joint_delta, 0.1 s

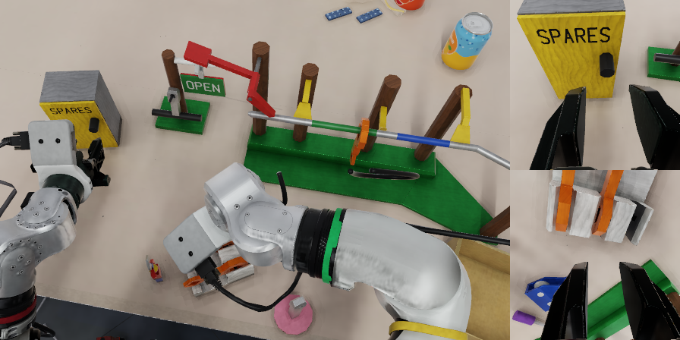R joints -102 -33 86 -10 6 37 75, 276 7 93, 16 4 -99, 65 75 14, 23. L joints -19 29 21 -32 -58 69 39, 344 254 106, 87 24 -42, 27 -96 0, 32. Camera 75 -59 662, 45 10 -89, 22 -97 0

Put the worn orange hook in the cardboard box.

R529545450565560524504501 L500500500500500500500501
